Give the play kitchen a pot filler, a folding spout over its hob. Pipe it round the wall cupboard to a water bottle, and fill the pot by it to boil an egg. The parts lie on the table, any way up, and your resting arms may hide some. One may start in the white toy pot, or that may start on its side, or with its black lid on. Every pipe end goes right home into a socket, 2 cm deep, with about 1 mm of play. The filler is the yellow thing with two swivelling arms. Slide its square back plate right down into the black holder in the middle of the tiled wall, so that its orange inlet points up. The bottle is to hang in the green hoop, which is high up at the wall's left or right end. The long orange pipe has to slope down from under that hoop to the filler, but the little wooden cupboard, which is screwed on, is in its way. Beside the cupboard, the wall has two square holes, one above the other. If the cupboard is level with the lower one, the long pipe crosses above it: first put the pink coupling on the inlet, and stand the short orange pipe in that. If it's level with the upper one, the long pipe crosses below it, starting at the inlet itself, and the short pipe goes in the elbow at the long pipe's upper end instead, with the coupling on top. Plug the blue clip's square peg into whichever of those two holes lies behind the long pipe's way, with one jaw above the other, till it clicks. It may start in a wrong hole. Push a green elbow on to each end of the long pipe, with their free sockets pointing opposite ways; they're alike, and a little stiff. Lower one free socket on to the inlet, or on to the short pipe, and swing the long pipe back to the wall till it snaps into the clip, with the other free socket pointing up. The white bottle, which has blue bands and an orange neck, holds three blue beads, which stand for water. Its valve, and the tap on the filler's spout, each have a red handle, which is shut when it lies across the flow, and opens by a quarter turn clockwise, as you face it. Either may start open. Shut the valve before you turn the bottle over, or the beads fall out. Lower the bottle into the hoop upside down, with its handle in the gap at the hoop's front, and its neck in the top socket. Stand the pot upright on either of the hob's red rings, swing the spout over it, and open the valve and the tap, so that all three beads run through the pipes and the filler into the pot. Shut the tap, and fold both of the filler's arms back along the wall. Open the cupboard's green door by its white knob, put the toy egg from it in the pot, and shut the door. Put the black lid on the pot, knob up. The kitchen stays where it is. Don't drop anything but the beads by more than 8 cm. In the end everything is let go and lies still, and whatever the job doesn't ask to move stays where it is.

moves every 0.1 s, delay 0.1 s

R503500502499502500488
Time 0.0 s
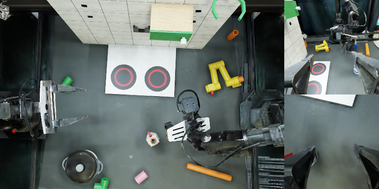C584 R530721246465589529592528527066 L460675258600499508508501400068

R506500504499504499488
R512498509498510499493
R517496513497514499500
R523494518495519499500
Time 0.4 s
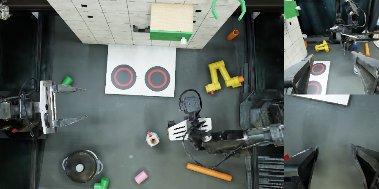C584 R534722248470590530595526516057 L460675258600499508508501400068

R527495522494522498500
R530495523494523497500
R530496522494523497500
R530496522494523497500
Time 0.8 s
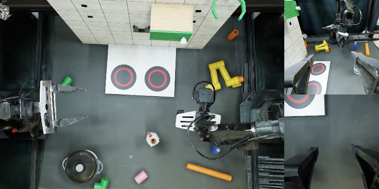C584 R543721254480593530597523492057 L460675258600499508508501400068

R530496522494524497500
R531496522494524497500
R531497521494524497500
R531497521494523497500
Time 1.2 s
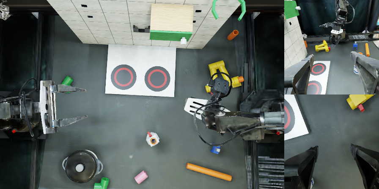C584 R553720260492596527592518465057 L460675258600499508508501400068

R531497521494524497500
R531497521494524497500
R531497520494524497500
R531498519494523496500
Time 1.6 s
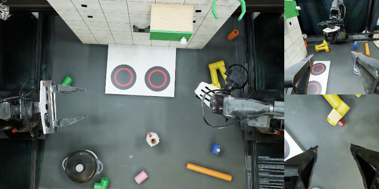C584 R563718267502598521580511440057 L460675258600499508508501400068

R531497520494524496500
R531498520494524497500
R531498519493524497500
R531498519493523496500
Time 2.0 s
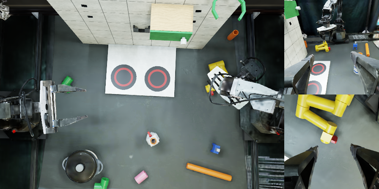C584 R574717275512599510557502418057 L460675258600499508508501400068

R530498518494522496500
R521499512496515497500
R517500510496512498500
R516500509496511498500
